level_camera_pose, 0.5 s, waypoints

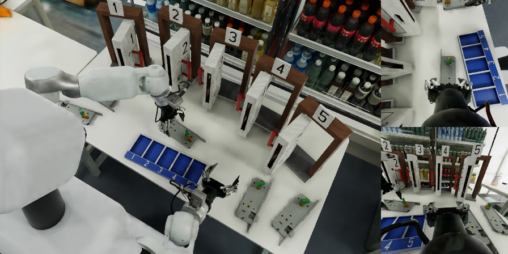R 132 1071 450, 54 33 77, 83 -8 -55, 90. L -63 1159 672, 20 98 -9, -62 5 -79, 90. Camera 1179, 0 86 51, 100 0 0
R533768362554533577583492445090 L484790418520598491438505421090

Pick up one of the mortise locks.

L485792417519598491438505421038
